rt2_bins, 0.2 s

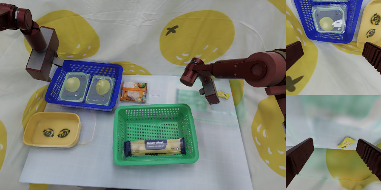R 578 -351 67, 5 -51 -86, 99 10 0, 68. L 523 366 298, 22 23 -95, -97 7 -21, 92. Camera 64 -19 890, 52 3 -86, 6 -100 0

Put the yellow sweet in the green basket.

0 126 128 127 128 129 128 58 128 128 128 128 128 128 1
